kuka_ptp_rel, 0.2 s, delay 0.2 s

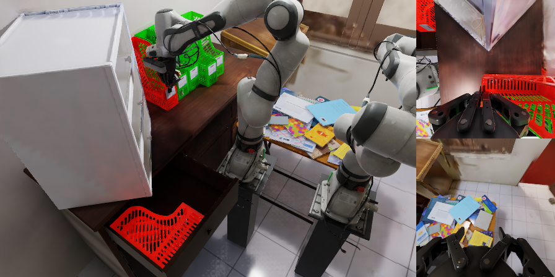R joints -1 -63 -10 -164 -6 127 -5, 349 -270 384, 46 3 -89, 1 -100 -3, 89. L joints 124 -29 -34 -143 -10 120 -73, -3 636 299, -13 3 -99, 17 99 0, 4. Camera -854 -80 1047, 61 37 -70, 48 -87 -4

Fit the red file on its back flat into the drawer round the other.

L: PTP_REL {A1 -0.66, A2 -5.79, A3 0.17, A4 -2.95, A5 -1.74, A6 -3.86, A7 -5.99}
L: GRIP(0.0)
